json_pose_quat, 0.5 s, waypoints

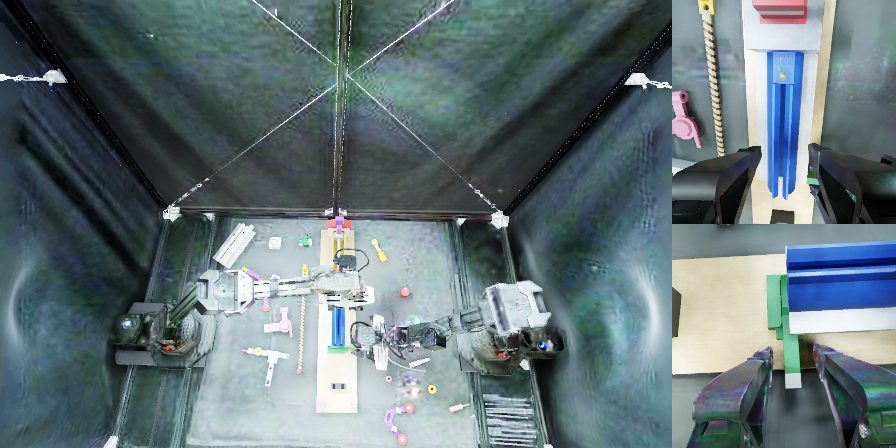R -27 -68 40, -2 71 -71, 100 1 -2, 29. L 68 -17 125, 1 9 -100, 4 -100 -9, 40. Camera -208 17 1216, 45 -1 -89, 2 -100 2
{"right": {"position": [-0.027, -0.068, 0.040], "rotation": [0.278, -0.650, -0.655, -0.264], "gripper": 0.029}, "left": {"position": [0.068, -0.017, 0.125], "rotation": [0.045, -0.999, -0.019, -0.008], "gripper": 0.040}}

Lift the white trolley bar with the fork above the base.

{"right": {"position": [-0.025, -0.099, 0.064], "rotation": [0.275, -0.651, -0.658, -0.260], "gripper": 0.030}}
